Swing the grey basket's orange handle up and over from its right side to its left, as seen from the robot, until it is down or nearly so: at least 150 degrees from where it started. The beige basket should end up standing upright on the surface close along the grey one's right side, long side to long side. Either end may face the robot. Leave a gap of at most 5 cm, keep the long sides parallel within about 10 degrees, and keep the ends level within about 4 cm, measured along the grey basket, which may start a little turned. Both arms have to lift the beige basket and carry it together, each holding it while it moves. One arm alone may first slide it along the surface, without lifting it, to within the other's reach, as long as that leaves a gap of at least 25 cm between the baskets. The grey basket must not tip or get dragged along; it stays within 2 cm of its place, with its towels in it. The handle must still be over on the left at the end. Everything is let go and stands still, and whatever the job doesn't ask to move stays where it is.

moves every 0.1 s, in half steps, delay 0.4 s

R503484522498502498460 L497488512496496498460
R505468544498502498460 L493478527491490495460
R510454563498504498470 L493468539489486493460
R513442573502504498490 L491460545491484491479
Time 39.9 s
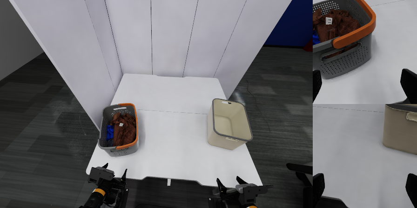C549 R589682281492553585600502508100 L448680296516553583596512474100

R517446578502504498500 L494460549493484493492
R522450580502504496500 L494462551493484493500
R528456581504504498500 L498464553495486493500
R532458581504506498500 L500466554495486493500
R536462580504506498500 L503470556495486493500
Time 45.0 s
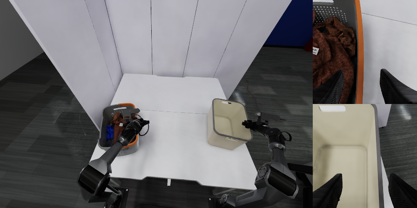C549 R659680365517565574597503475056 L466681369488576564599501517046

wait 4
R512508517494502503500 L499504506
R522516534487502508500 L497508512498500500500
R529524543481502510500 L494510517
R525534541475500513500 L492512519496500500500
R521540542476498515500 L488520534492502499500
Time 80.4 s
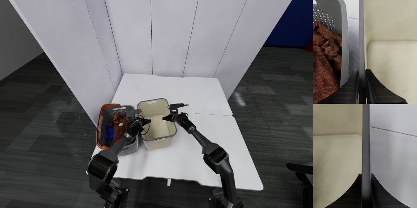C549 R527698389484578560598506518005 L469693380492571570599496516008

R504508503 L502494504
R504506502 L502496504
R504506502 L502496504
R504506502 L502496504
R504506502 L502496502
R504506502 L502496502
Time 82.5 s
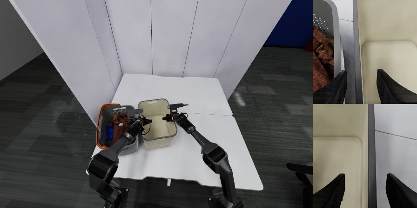C549 R528699391486577562598503519050 L471693381495570571599496511037

R502434486 L500440486
R502408480 L504414479
R501396476 L505406475
R503400471502500500500 L511408471
R502406468 L514412468
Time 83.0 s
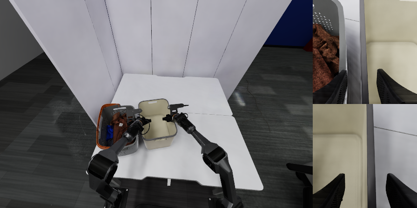C549 R528698389486579560598504517050 L469691381493571570599496515037

R501440476 L513442476
R500470486 L510472487
R499490494 L509494495
L510500497
L510498499
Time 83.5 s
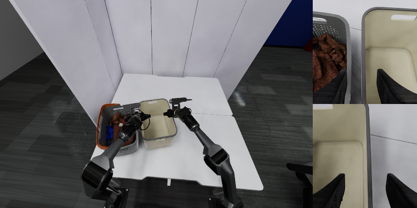C549 R528679385486578561599505516050 L469673376492570571599495516037

L510498499
L510498499
L506498499
hold
hold
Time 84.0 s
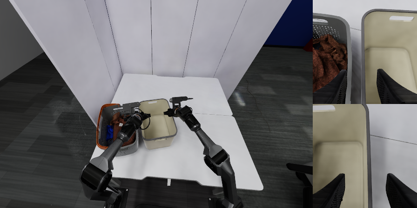C549 R529676384486578561599505516050 L469671375492571570599495516037

hold
hold
hold
hold
hold
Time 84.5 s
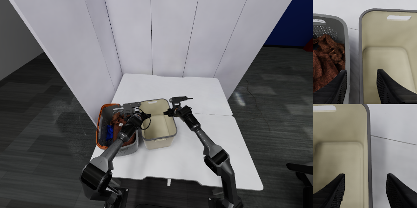C549 R528676384486578561599504517050 L470670375493571570599495515037

hold
hold
hold
hold
hold
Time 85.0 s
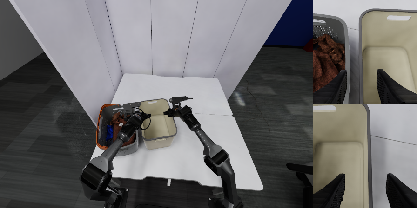C549 R528676384486578561599504517050 L470670375493571570599495515037

hold
hold
hold
hold
hold
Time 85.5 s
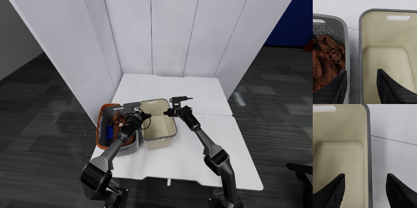C549 R528676384486578561599504517050 L470670375493571570599495515037

done
